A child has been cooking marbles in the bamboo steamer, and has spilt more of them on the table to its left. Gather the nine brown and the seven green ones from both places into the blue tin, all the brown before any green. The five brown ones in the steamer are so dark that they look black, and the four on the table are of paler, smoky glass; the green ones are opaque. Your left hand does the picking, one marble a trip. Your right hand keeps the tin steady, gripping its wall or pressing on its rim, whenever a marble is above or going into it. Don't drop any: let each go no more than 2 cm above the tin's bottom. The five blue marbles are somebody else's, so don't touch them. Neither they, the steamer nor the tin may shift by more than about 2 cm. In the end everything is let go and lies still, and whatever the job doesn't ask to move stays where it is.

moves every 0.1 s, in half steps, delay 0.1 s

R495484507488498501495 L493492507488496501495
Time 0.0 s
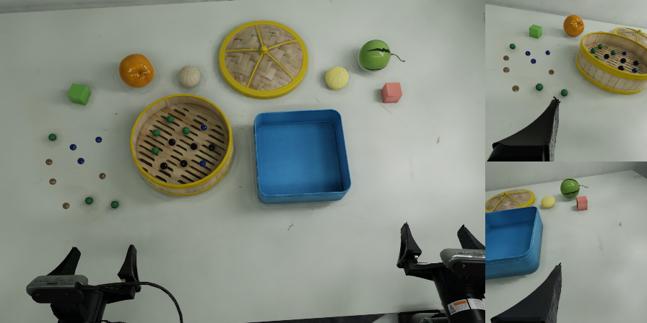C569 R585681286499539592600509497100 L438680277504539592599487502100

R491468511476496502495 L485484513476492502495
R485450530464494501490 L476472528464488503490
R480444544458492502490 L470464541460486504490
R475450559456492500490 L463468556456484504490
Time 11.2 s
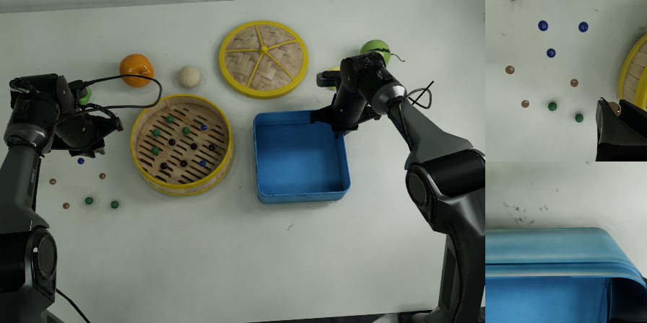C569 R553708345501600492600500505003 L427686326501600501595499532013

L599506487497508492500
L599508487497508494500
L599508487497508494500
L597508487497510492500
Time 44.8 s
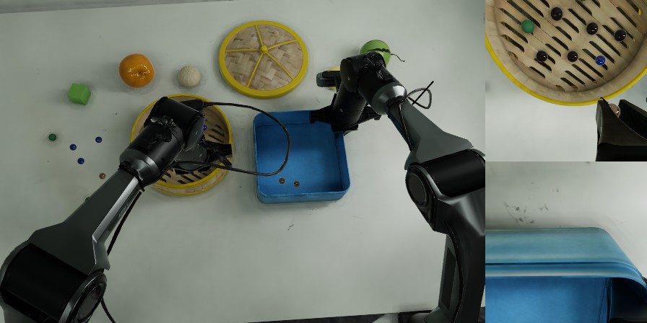C569 R553708345501600492600500505003 L479685317500600506599499511013

L591512508502514500500
L591512508506514499500
L591510510506512497500
L591512510508512497500
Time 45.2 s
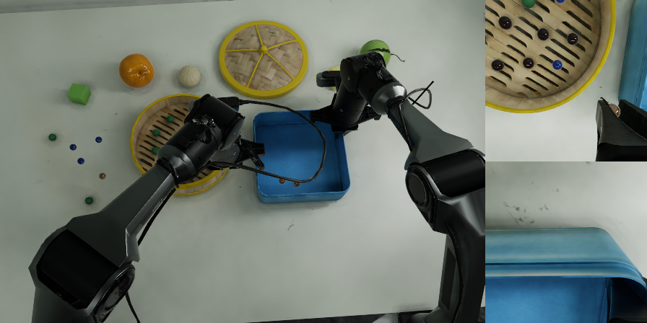C569 R553708345501600492600500505003 L493685319502600509600498504013

L591512510510512495500
L591512510510512495500
L591514510508510495500
L591518512506510495500
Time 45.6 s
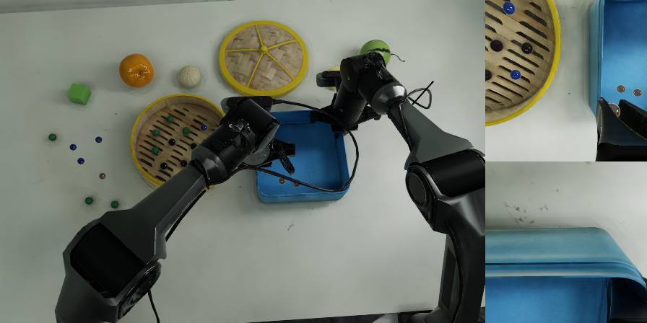C569 R553708345501600492600500505003 L507686321505599514600495498013

L573546507502510500500
L552572501498508504500
L530586497495506509500
L520582500495506507500
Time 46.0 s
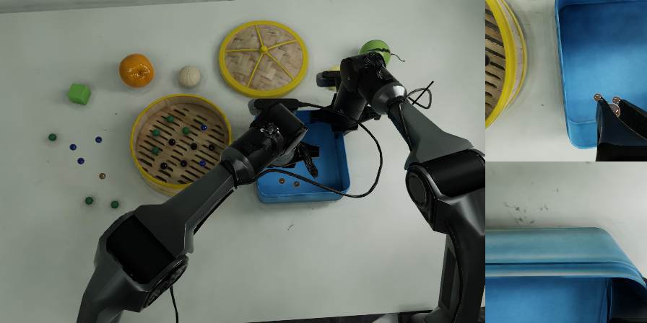C569 R553708345501600492600500505003 L517692322505599515600495494013

L516570503496506504500
L516556503498506502500
L516546501498506502500
L514538501
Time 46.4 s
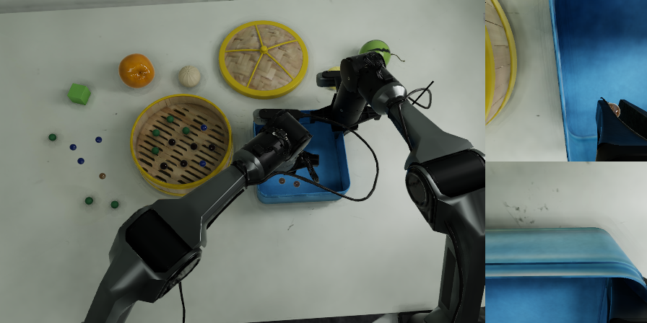C569 R553708345501600492600500505003 L518701322502599511600499494013

L514534501498504502500
L514530501
L512530499498504502500
L510530495496506502500
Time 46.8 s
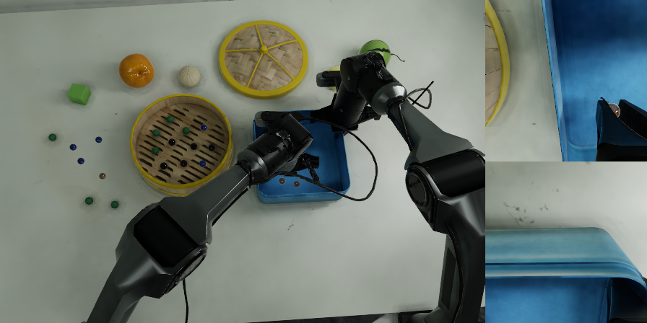C569 R553708345501600492600500505003 L519706322501599510600500494013

L510528495496506502500
L508526495496504502500
L508520495498504502514
L508516495498504502509
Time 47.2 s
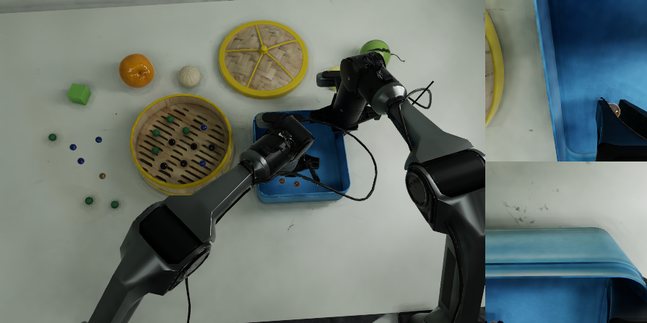C569 R553708345501600492600500505003 L519708323500600509600501494016

L507514493
L505512493
L505512491
L505512491
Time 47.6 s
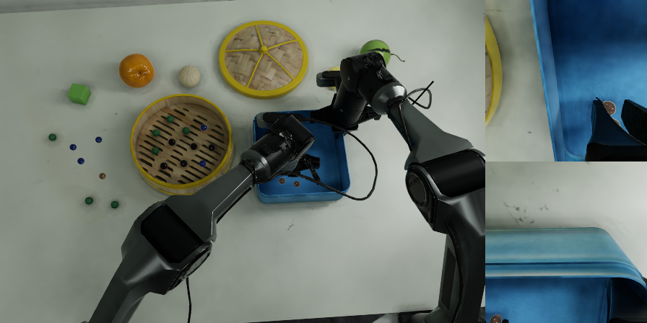C569 R553708345501600492600500505003 L519709323500600509600501494023

L503510494
L502508496
hold
hold
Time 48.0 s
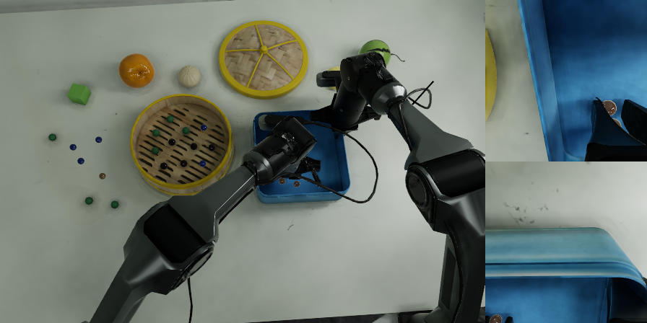C569 R553708345501600492600500505003 L520710322499600509600501492023

hold
L500478500504500496500
L500456500509500491500
L496414500511498489500
L496380504515498485500
L484380505513496487506
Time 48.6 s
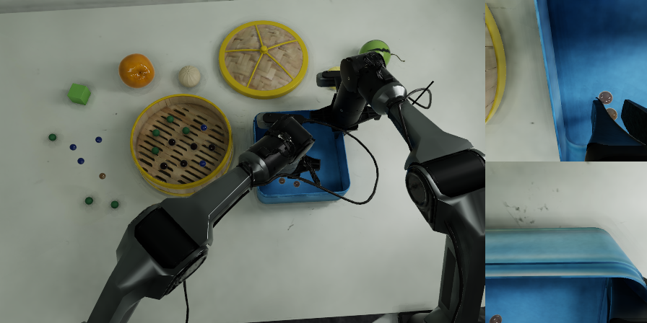C569 R553708345501600492600500505003 L519703322502599511600499492023

L468398501507496491506
L438438498500494498500
L415472498494492505500
L405490499492492505500
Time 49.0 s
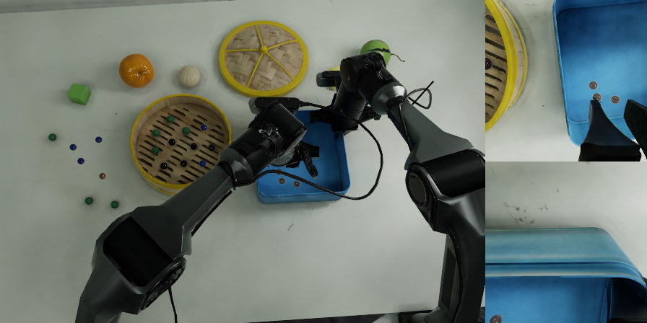C569 R553708345501600492600500505003 L515688322506598516600495493028

L405496497490492505500
L405494497490492503500
L409492496490492503500
L409492496490492501500
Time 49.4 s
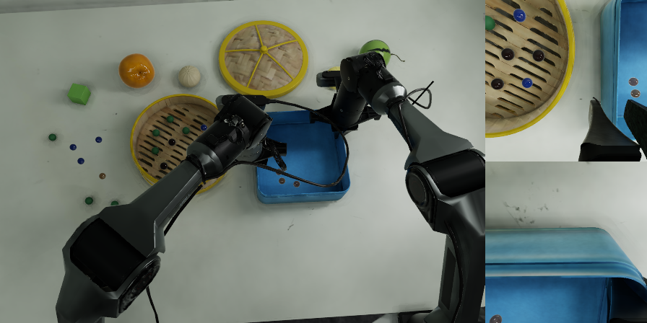C569 R553708345501600492600500505003 L502688322501599512600499496028

L409492494490490501500
L409492492490490501500
L409494492492490499500
L409494492492490499500
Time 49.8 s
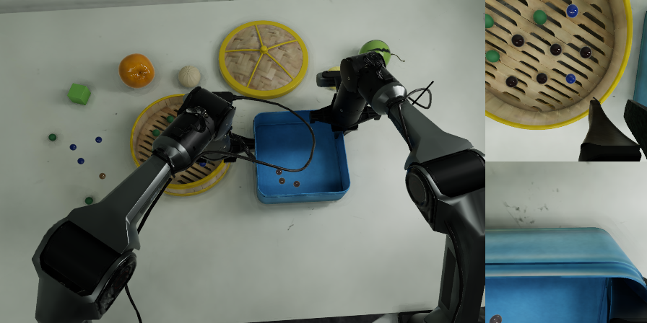C569 R553708345501600492600500505003 L487688323499600508600501500028

L411494492492490499500
L413494494494490497500
L411494492496492496500
L413494490496492496500
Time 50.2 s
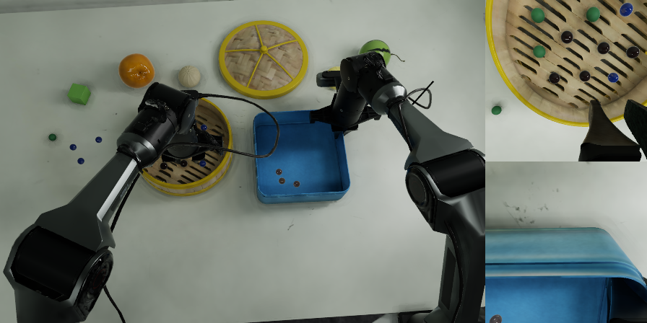C569 R553708345501600492600500505003 L472687322498600504600502504028

L413494492498492496500
L413496494498490496500
L415496496498490496500
L415498496498492496500
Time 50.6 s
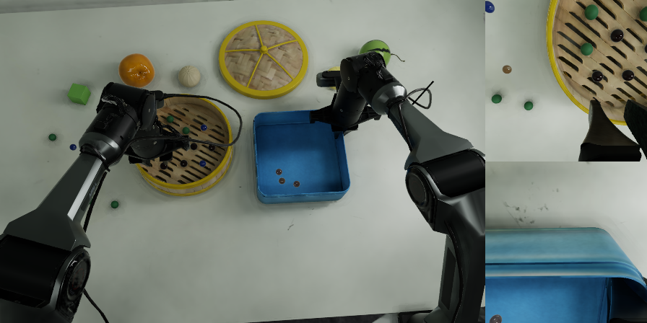C569 R553708345501600492600500505003 L455687321498600500600502509028

L415498494500492496500
L415500494500492496500
L415506496500492496500
L415512496500494496500
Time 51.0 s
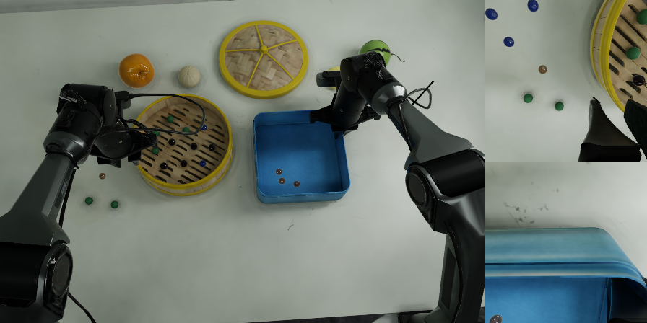C569 R553708345501600492600500505003 L441688321498600498599502512028

L419518495500494496500
L427532497502494496500
L440542500502494498500
L458542500
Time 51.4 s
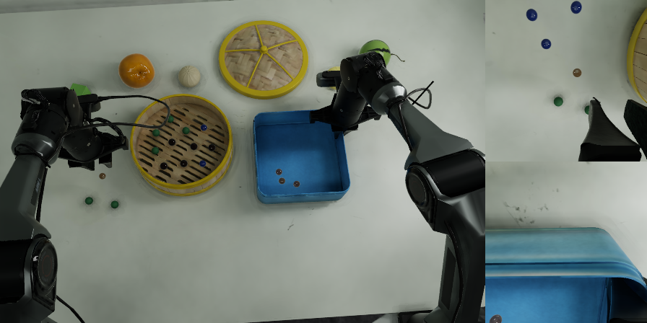C569 R553708345501600492600500505003 L427690320498600498599502515028

L474544500
L484540501
L488540501
L490534501
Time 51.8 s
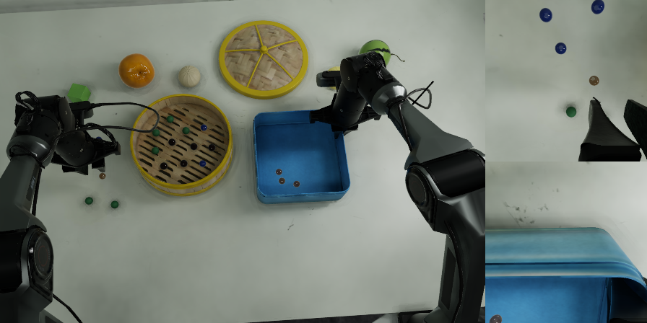C569 R553708345501600492600500505003 L423696320499600497599502515028

L492530501
L494526501
L496524498
L496524498
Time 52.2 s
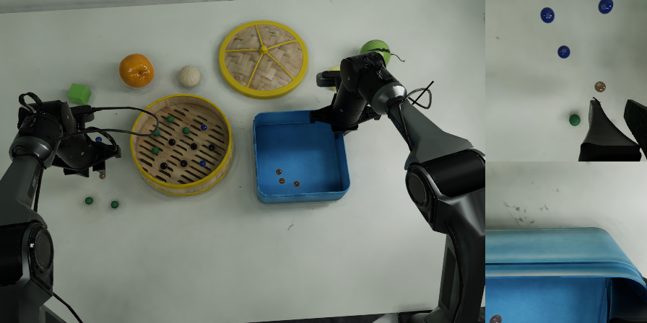C569 R553708345501600492600500505003 L422700320499600498599502515028

L498526498
L498520500
L498514500
L498508498
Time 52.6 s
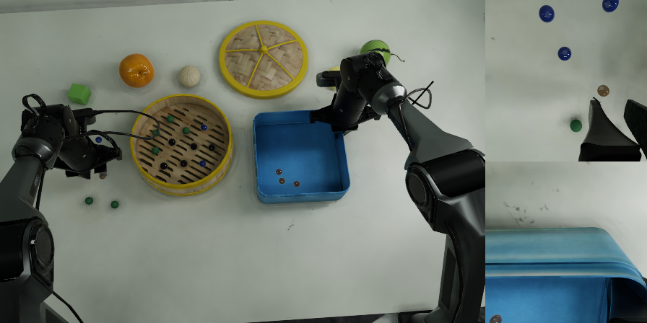C569 R553708345501600492600500505003 L422702320499600498599502515028

L498506498
L498506498
L500506498
hold
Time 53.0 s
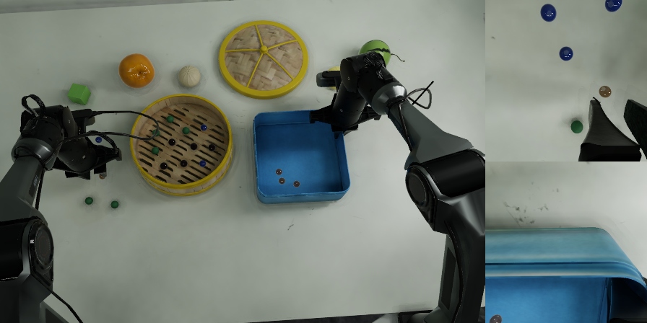C569 R553708345501600492600500505003 L422703320499600498599501516028

hold
hold
hold
L500512504
L503522506
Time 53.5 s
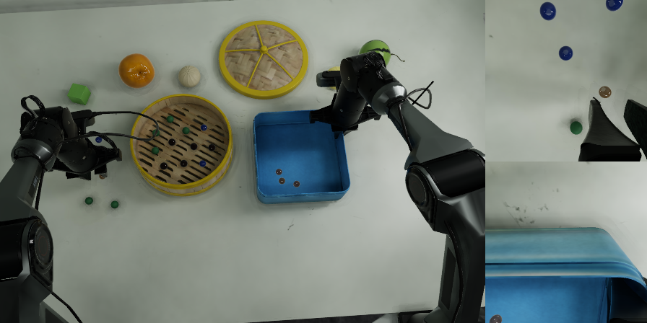C569 R553708345501600492600500505003 L422704320500600498599501516028

L503526508
L503524506
L505518506
L504516504
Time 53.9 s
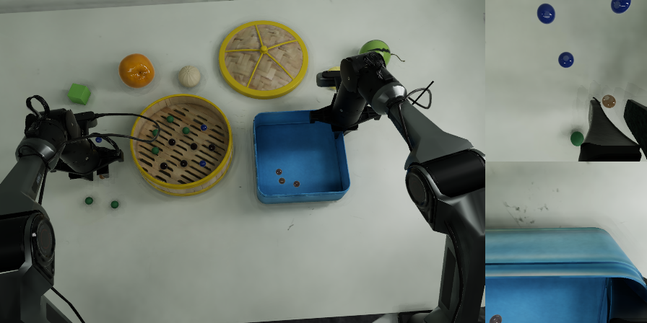C569 R553708345501600492600500505003 L422707321500600498599501516028

L504516502
L502518500
L502516500
L502510500
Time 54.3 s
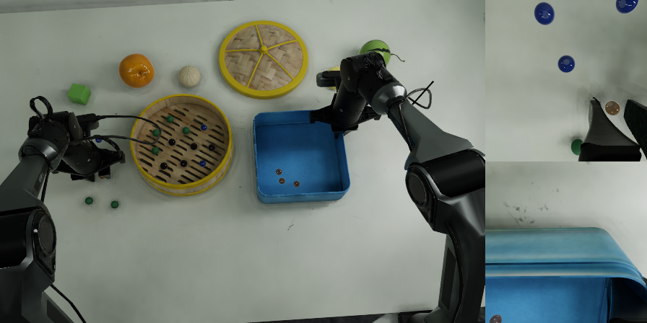C569 R553708345501600492600500505003 L421710321500600498599501516028

L504504502
L504502502
hold
L502502500500500498495
L502500502500500500495
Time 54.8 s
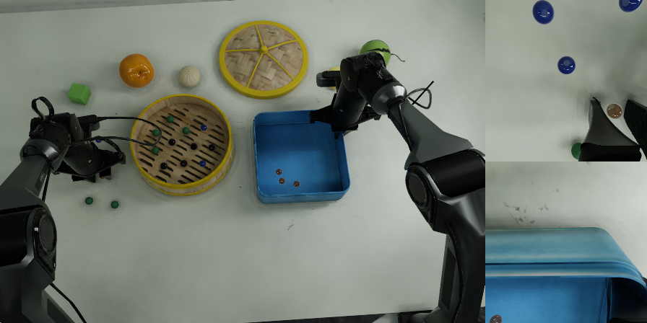C569 R553708345501600492600500505003 L422711321500600498599501517027

L502500502500500500490
L502500500500500500490
L500500500500500500490
L500500500500500500493
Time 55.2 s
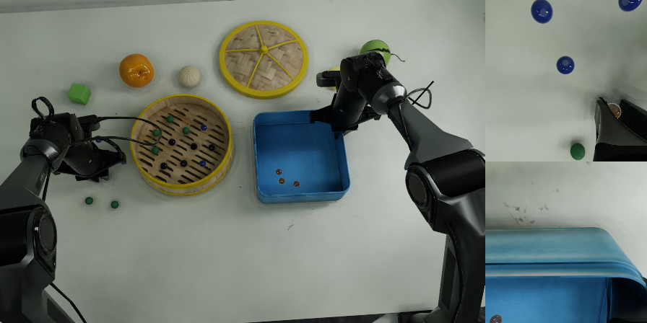C569 R553708345501600492600500505003 L422711321500600498599500517015

L500498500500500500493
L500500500500500500495
L500500500500500500495
L500482500500500500505
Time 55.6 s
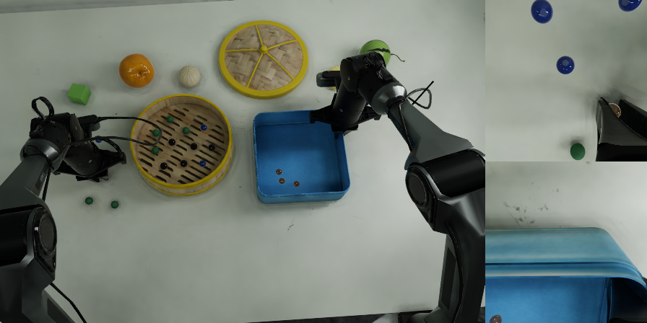C569 R553708345501600492600500505003 L422711321500600498599500517013

L500464500
L500442500
L500422504
L500436504
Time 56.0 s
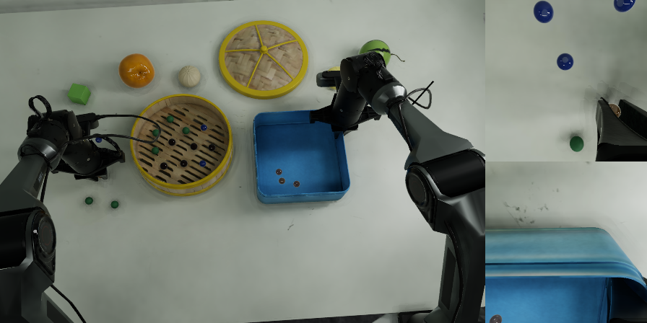C569 R553708345501600492600500505003 L422707321500600498599500517013

L500460500
L500478498
L500484500
L500484500
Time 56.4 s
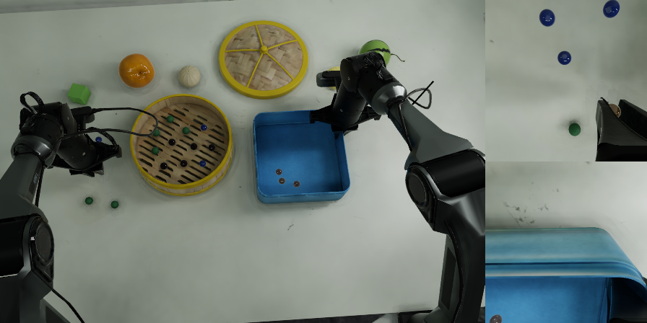C569 R553708345501600492600500505003 L422703321500600498599500517013

L500484500
L500486502
L500492502
L500496502
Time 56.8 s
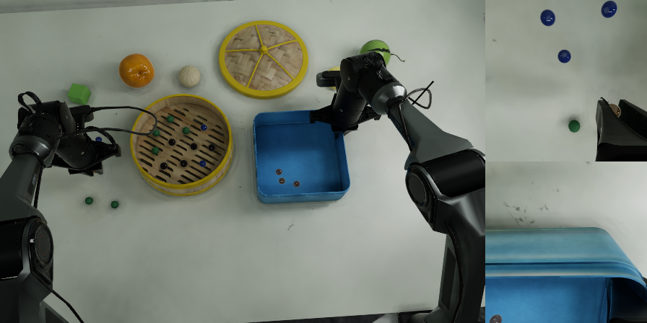C569 R553708345501600492600500505003 L422701321500600498599500517013

hold
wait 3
L508476499
L516452499
L538442499
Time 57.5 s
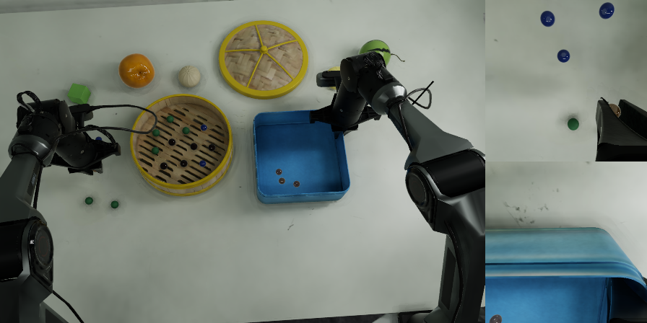C569 R553708345501600492600500505003 L422699321500600498599500517013

L556444497500502500500
L572460493500504498500
L580470493
L582476494
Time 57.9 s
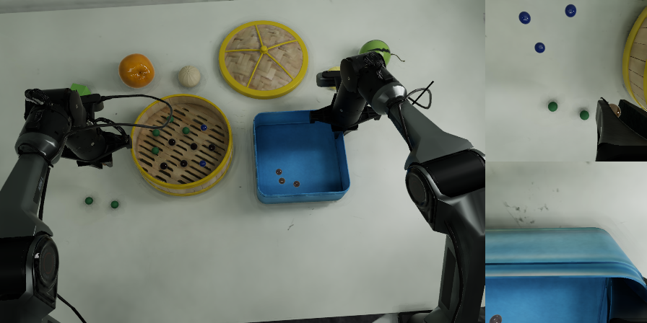C569 R553708345501600492600500505003 L432690321500600499599500515013

L584482496500502498500
L586488496500504496500
L586492494502504496500
L588494494502504496500
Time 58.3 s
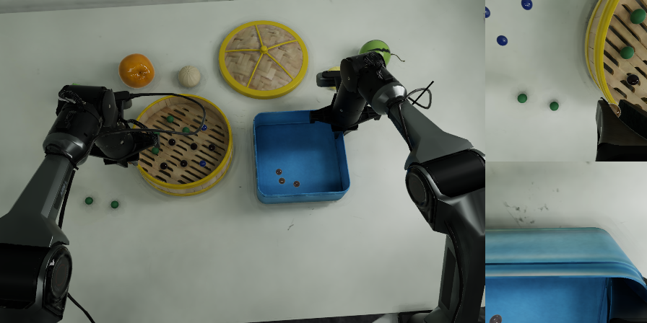C569 R553708345501600492600500505003 L446687321501600499599499513013

L590496496502504496500
L588498498502504496500
L588502496502506496500
L588506494500506496500
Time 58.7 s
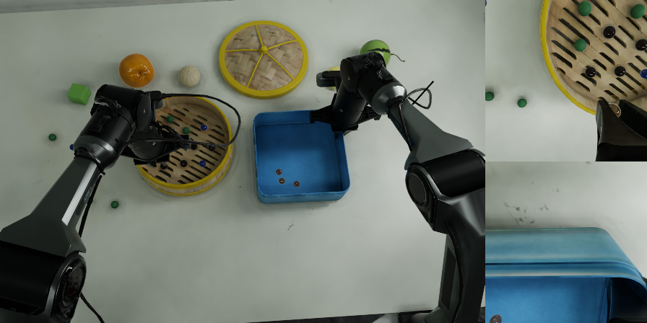C569 R553708345501600492600500505003 L460685320503600502600497509013

L588512494498506496500
L588512496498506496500
L590514496498506496500
L588512494498506496500
